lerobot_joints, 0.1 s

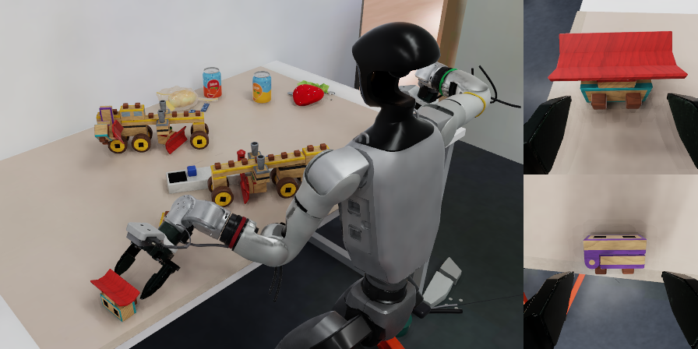R joints -13 -90 2 14 25 69 68, 205 -395 71, 17 2 -98, 18 -98 1, 73. L joints -25 22 40 4 -40 34 77, 204 458 40, -12 86 -50, 99 14 0, 78. Camera -525 738 754, 65 -54 -54, -64 -77 -1
{"right_j1.pos": -13.0, "right_j2.pos": -90.4, "right_j3.pos": 2.0, "right_j4.pos": 13.6, "right_j5.pos": 25.1, "right_j6.pos": 68.6, "right_j7.pos": 68.1, "right_grip.pos": 87, "left_j1.pos": -25.3, "left_j2.pos": 22.4, "left_j3.pos": 39.7, "left_j4.pos": 3.6, "left_j5.pos": -39.7, "left_j6.pos": 33.8, "left_j7.pos": 77.3, "left_grip.pos": 93}

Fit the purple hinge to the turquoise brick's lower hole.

{"right_j1.pos": -15.1, "right_j2.pos": -86.0, "right_j3.pos": 4.2, "right_j4.pos": 14.5, "right_j5.pos": 24.0, "right_j6.pos": 68.0, "right_j7.pos": 65.0, "right_grip.pos": 94, "left_j1.pos": -24.9, "left_j2.pos": 24.8, "left_j3.pos": 40.3, "left_j4.pos": 9.7, "left_j5.pos": -38.9, "left_j6.pos": 30.3, "left_j7.pos": 72.5, "left_grip.pos": 94}
